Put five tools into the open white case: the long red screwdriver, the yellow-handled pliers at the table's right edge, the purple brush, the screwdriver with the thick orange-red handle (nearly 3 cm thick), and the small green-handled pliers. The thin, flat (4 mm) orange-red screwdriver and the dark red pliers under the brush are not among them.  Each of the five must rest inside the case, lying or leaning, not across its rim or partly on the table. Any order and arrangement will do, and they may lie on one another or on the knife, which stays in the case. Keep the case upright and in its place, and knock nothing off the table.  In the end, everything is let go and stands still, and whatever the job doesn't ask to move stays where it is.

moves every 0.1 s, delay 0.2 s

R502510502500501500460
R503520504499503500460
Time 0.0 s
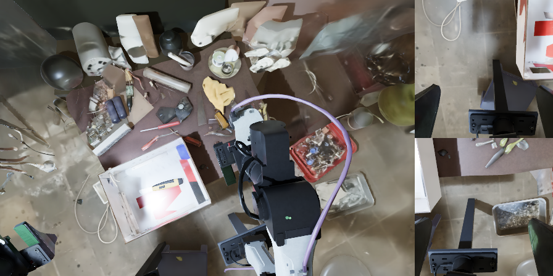C580 R521652261484586548594499535087 L395652211480587545592501538087

R506539509499509501465
R510547513501514501489
R513554518503523502493
R514556524504529502500
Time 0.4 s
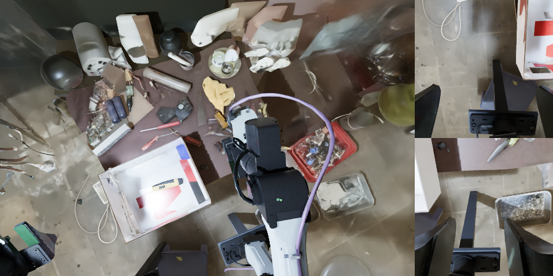C580 R522664262485590541595501532040 L395652211480587545592501538087

R514558528505534503500
R514558530505536503500
R514560531505538504500
R514564532504538504500
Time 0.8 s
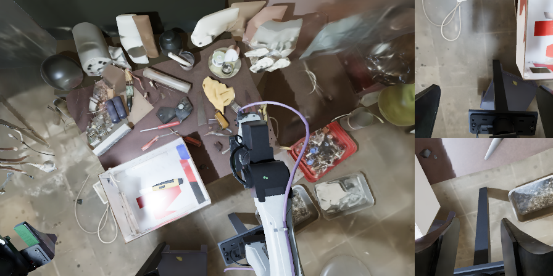C580 R525686264495592538600502508037 L395652211480587545592501538087

R515569530503536504500
R515568530503533504500
R514560529505526503500
R513552527506520502500
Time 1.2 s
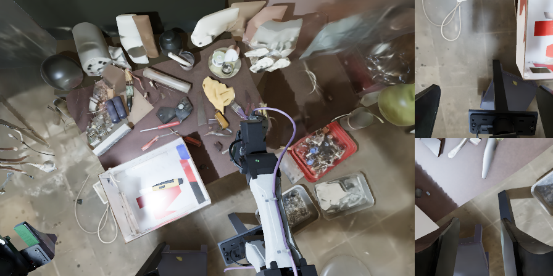C580 R529709269506594534597504474037 L395652211480587545592501538087

R510538523507513501500
R508527520506508500500
R506514515505505499500
R505506510504504499500
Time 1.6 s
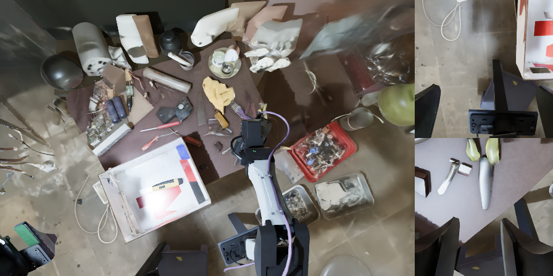C580 R532726273509594533591505459037 L395652211480587545592501538087

R505503504502503499500
R505503500500503499500
R505504498499503499500
R505504497499503499500
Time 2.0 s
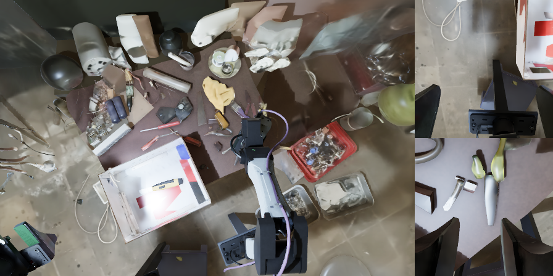C580 R532728278510592538590508457037 L395652211480587545592501538087

R504504497
R503503498
R501502499
hold
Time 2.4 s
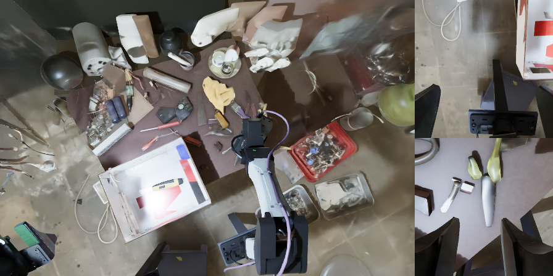C580 R533729277511592537589507455037 L395652211480587545592501538087

hold
hold
R501506504499499500516
R502512507498498500516
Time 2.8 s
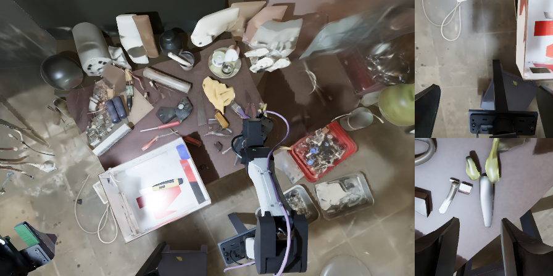C580 R534729277512592537589507455037 L395652211480587545592501538087

R503522513496496500510
R503525519497494500500
R502523524498492500500
R500521523499491500500
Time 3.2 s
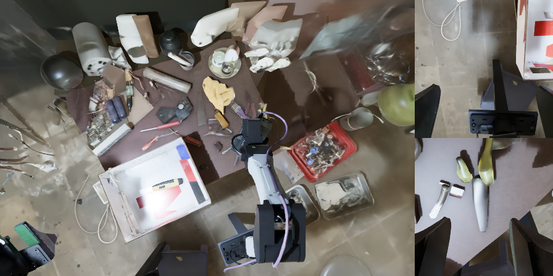C580 R535735276512594532589504454053 L395652211480587545592501538087

R498517519499492501500
R496516515498493501500
R496513512498494502500
R496510511498495502500
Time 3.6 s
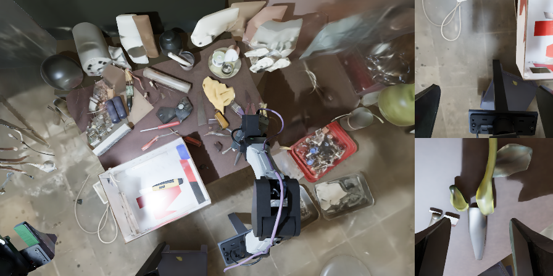C580 R536746280513596526590500457053 L395652211480587545592501538087

R496506509499495502500
R496503509500496502500
R496501508500496502500
R496501507500496502500
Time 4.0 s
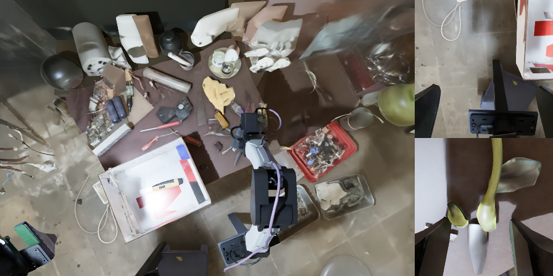C580 R536750281512596523591498459053 L395652211480587545592501538087

R496501505500496502500
R496501504500497502500
R496501504500497502500
R496501504500497502500
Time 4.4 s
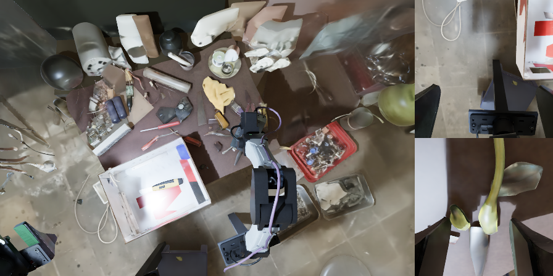C580 R536750281512596524591498459053 L395652211480587545592501538087

R496501504500497502500
R497501503
R498501501
hold
hold
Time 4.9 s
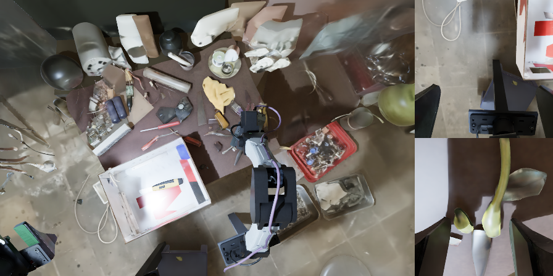C580 R536750282511596524592499461052 L395652211480587545592501538087

hold
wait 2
R499500499499500500460
R499500499499500500460
R499500498499500500460
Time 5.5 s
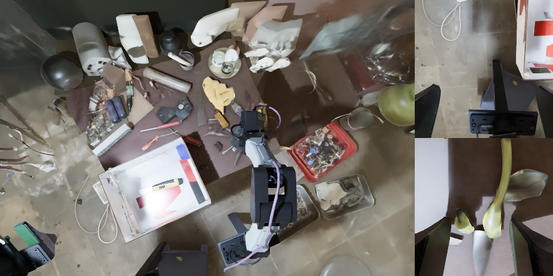C580 R536750283511596524592499462052 L395652211480587545592501538087

R500500498499501500460
R500500498499501500460
hold
hold
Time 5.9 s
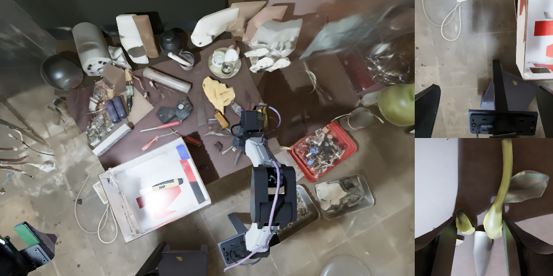C580 R536750283510596524593500462041 L395652211480587545592501538087

R500496499500500500490
R500493501501500500490
R500485503503500500490
R500478504504501500490
R498462506506501500490
R496446507508501500490
R491423508509501500490
R486408508510500500490
R476405502507500500490
R470408492504501500490
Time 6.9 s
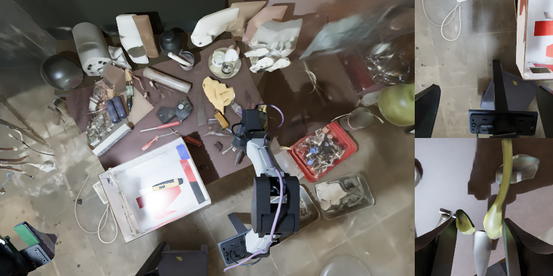C580 R535740283510596526592501461041 L395652211480587545592501538087

R466422477
R465432467498504498490
R472448466498505497490
R480458472500505497490
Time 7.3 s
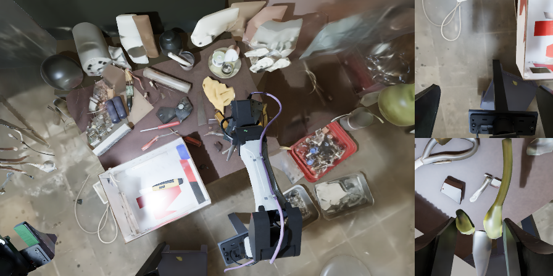C580 R523716284507595531593505464041 L395652211480587545592501538087

R494469482502506497490
R502475490503505497490
R506476497505504498490
R506476501507503498490
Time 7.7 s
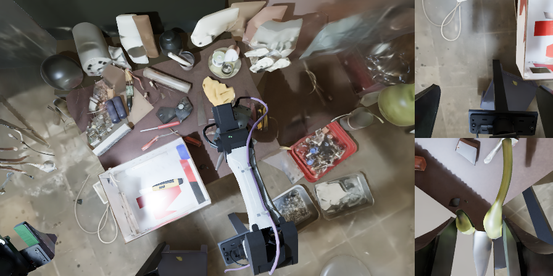C580 R514710276508596525593502463041 L395652211480587545592501538087

R505477502507502499490
R505477502507502499490
R504478502507502499490
R503484502505501499490
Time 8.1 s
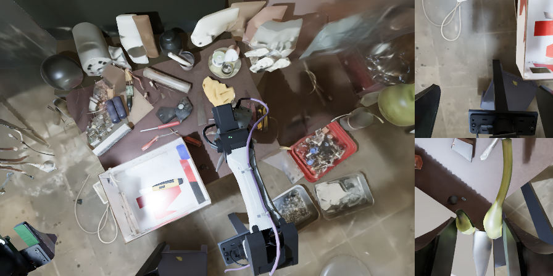C580 R515709275510596525592501461041 L395652211480587545592501538087

R502492501
hold
R500503499
R500503500
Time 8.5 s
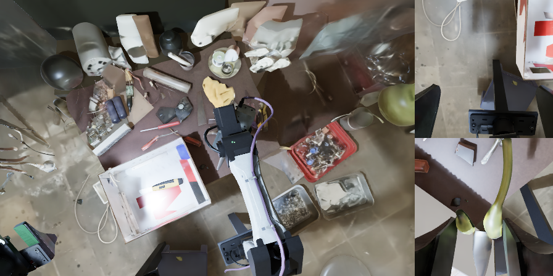C580 R516703276511595530592502460041 L395652211480587545592501538087

R499503500
R499503500
R499503500
R499503500
R499503500
R499503500
R499503500
R491503493
R482503486
R464504473499501500490
R453504461498503500490
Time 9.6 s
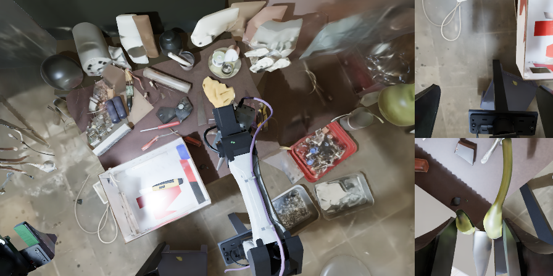C580 R515703276511595530592502460041 L395652211480587545592501538087

R445502451498506500490
R443498447499508501490
R444498446499511501490
R446499446498513500490
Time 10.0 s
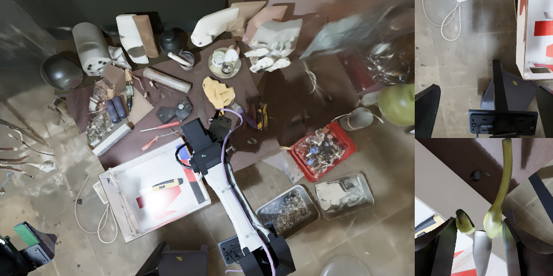C580 R496705265510595529593502464041 L395652211480587545592501538087

R447502448498514499490
R446504451498514499490
R445515455497514498490
R447525455497514498490
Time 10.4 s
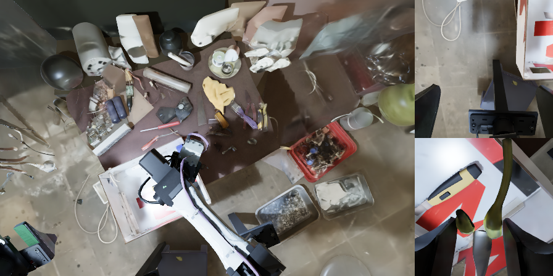C580 R474705248508596528592504461041 L395652211480587545592501538087

R452538459497514497490
R456547463498513498490
R462557471498511498490
R464563478499510500490
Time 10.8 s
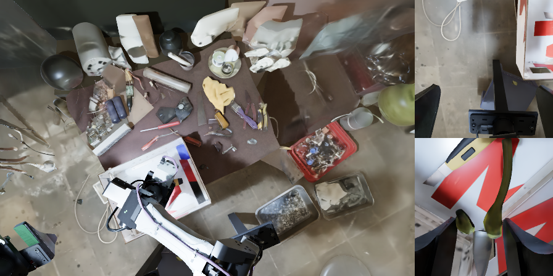C580 R455713233511596525589501454041 L395652211480587545592501538087

R469561487500508502490
R473558491500506504490
R479548494500504504490
R486544495499503503490
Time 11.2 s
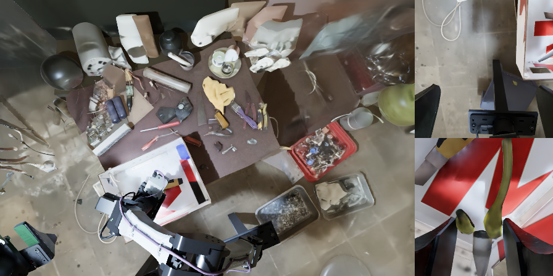C580 R446732225516596523586498449041 L395652211480587545592501538087

R494538495
R499534495
R503524494
R506518494498501498490
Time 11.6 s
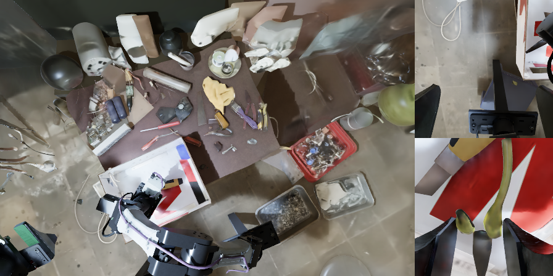C580 R440743225513596525585502447041 L395652211480587545592501538087

R508513493497500498490
R509513493497500497490
R510512493497500496490
R509511493497500497490
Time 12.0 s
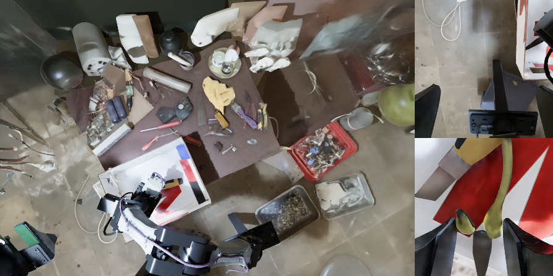C580 R439746225511596525584504446041 L395652211480587545592501538087

R509511493497500497490
R507508494498500497490
R503504497
hold
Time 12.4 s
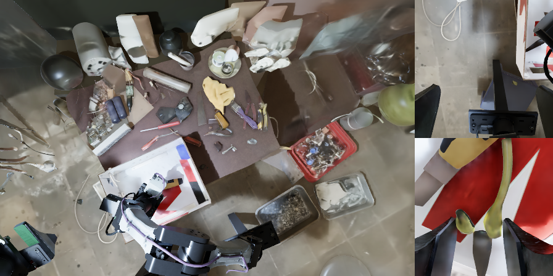C580 R440747224513596524584502446041 L395652211480587545592501538087

hold
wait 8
R500499501500500500514
R500499501500500500512
R500499501500500500512
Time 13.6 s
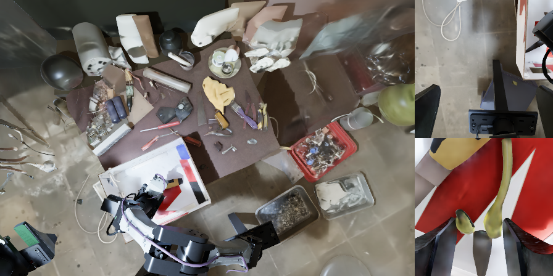C580 R441749223514596523584500446041 L395652211480587545592501538087

hold
hold
hold
R499494501500500501500
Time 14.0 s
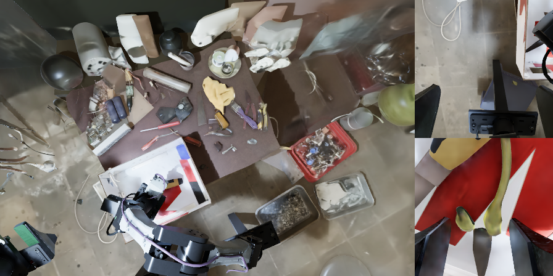C580 R441749223514596523584500446052 L395652211480587545592501538087

R498489501500500502500
R495480501501500504500
R493471502502500506500
R493451505504498509500
R494434509506496511500
R500421513509489509500
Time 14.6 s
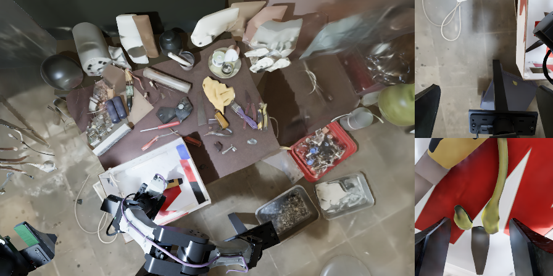C580 R441747223514596523584501446052 L395652211480587545592501538087

R509418516512482506500
R522425524516475502500
R529431532519471500500
R539445543522468499500
